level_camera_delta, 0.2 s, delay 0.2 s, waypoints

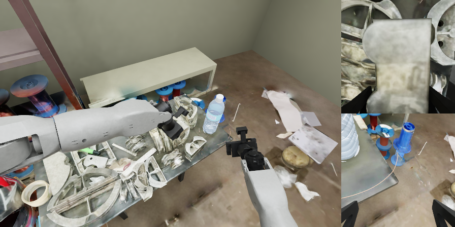R 346 726 442, 8 60 79, 98 -19 4, 89. L 21 655 447, 23 95 21, 66 0 -75, 60. Base. Camera 794, 1 76 65, 100 -2 0

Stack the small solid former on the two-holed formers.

R501500500500500500499 L540500480499505500458 B500500499
